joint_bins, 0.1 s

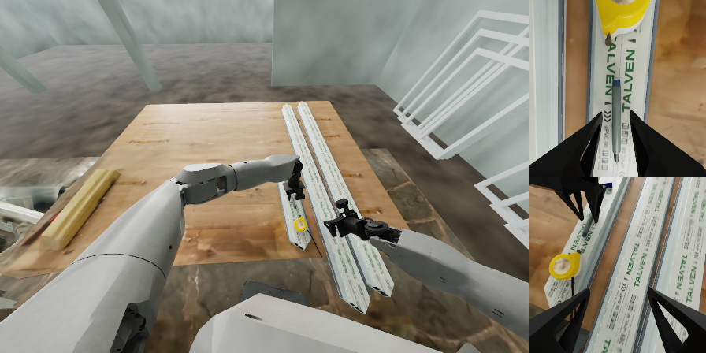R joints -38 -67 75 120 -73 -31 -22, 461 -176 123, 49 36 -80, 59 -81 0, 87. L joints 61 22 -88 -66 -8 -25 78, 569 7 56, -32 -13 -94, -37 93 0, 41. Torso joints -50. Base. Head 12 53. Camera 148 72 774, 59 13 -79, 21 -98 0

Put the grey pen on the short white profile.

128 128 128 128 128 128 128 250 128 129 128 126 128 129 129 120 128 128 128 128 128 128
